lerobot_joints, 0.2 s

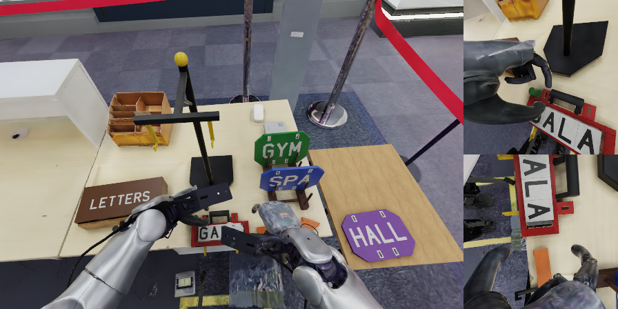R joints -15 -7 35 -82 53 19 19, 390 -91 61, 7 24 -97, 100 -7 5, 76, tips 71 61 133, 64 162 132, 38 110 68, 21 117 74, -1 120 70. L joints -34 -9 -25 -53 -35 -28 26, 436 48 55, -25 -47 -85, -93 -14 35, 32, tips 54 -101 134, 42 -144 136, 17 -115 74, -1 -124 83, -22 -128 77. Camera 227 -36 638, 58 0 -82, -4 -100 -3
{"right_j1.pos": -15.2, "right_j2.pos": -7.2, "right_j3.pos": 34.9, "right_j4.pos": -82.0, "right_j5.pos": 52.8, "right_j6.pos": 18.7, "right_j7.pos": 18.8, "right_grip.pos": 73, "right_thumb_x.pos": 71.3, "right_thumb_y.pos": 60.7, "right_thumb_z.pos": 132.9, "right_index_x.pos": 64.4, "right_index_y.pos": 162.4, "right_index_z.pos": 131.8, "right_middle_x.pos": 37.6, "right_middle_y.pos": 110.2, "right_middle_z.pos": 68.0, "right_ring_x.pos": 20.6, "right_ring_y.pos": 116.6, "right_ring_z.pos": 74.0, "right_little_x.pos": -0.9, "right_little_y.pos": 119.9, "right_little_z.pos": 69.7, "left_j1.pos": -33.7, "left_j2.pos": -9.0, "left_j3.pos": -25.3, "left_j4.pos": -52.7, "left_j5.pos": -35.5, "left_j6.pos": -27.7, "left_j7.pos": 25.7, "left_grip.pos": 31, "left_thumb_x.pos": 54.3, "left_thumb_y.pos": -101.0, "left_thumb_z.pos": 134.4, "left_index_x.pos": 42.4, "left_index_y.pos": -144.4, "left_index_z.pos": 136.2, "left_middle_x.pos": 16.9, "left_middle_y.pos": -115.4, "left_middle_z.pos": 74.3, "left_ring_x.pos": -0.8, "left_ring_y.pos": -124.4, "left_ring_z.pos": 83.5, "left_little_x.pos": -22.3, "left_little_y.pos": -127.9, "left_little_z.pos": 77.2}

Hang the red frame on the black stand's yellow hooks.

{"right_j1.pos": -14.7, "right_j2.pos": -6.5, "right_j3.pos": 34.0, "right_j4.pos": -82.0, "right_j5.pos": 54.0, "right_j6.pos": 19.3, "right_j7.pos": 17.8, "right_grip.pos": 75, "right_thumb_x.pos": 71.3, "right_thumb_y.pos": 61.1, "right_thumb_z.pos": 133.0, "right_index_x.pos": 64.6, "right_index_y.pos": 163.0, "right_index_z.pos": 131.8, "right_middle_x.pos": 37.6, "right_middle_y.pos": 110.2, "right_middle_z.pos": 68.0, "right_ring_x.pos": 20.6, "right_ring_y.pos": 116.6, "right_ring_z.pos": 74.0, "right_little_x.pos": -0.9, "right_little_y.pos": 119.9, "right_little_z.pos": 69.7, "left_j1.pos": -35.6, "left_j2.pos": -10.2, "left_j3.pos": -24.9, "left_j4.pos": -50.2, "left_j5.pos": -34.7, "left_j6.pos": -28.0, "left_j7.pos": 24.9, "left_grip.pos": 34, "left_thumb_x.pos": 54.3, "left_thumb_y.pos": -101.6, "left_thumb_z.pos": 134.2, "left_index_x.pos": 42.3, "left_index_y.pos": -144.1, "left_index_z.pos": 136.1, "left_middle_x.pos": 16.9, "left_middle_y.pos": -115.4, "left_middle_z.pos": 74.2, "left_ring_x.pos": -0.8, "left_ring_y.pos": -124.4, "left_ring_z.pos": 83.4, "left_little_x.pos": -22.3, "left_little_y.pos": -127.9, "left_little_z.pos": 77.2}
